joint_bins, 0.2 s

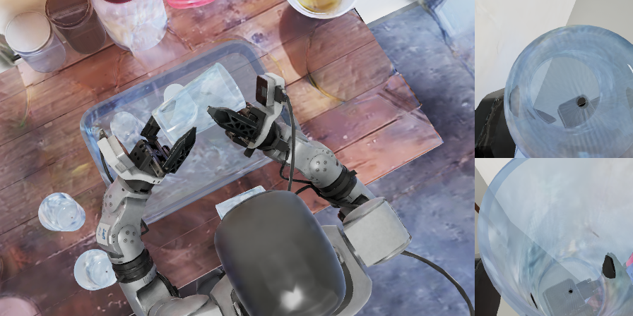R joints -16 -12 10 -32 93 15 9, 281 -18 287, 58 58 58, 68 5 -73, 79. L joints -28 23 7 -22 -73 38 -34, 279 25 281, 30 -80 52, -92 -9 38, 63. Camera 23 61 991, 22 -11 -97, -47 -88 -1

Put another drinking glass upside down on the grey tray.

128 128 128 128 128 128 128 255 129 128 128 128 128 128 128 70
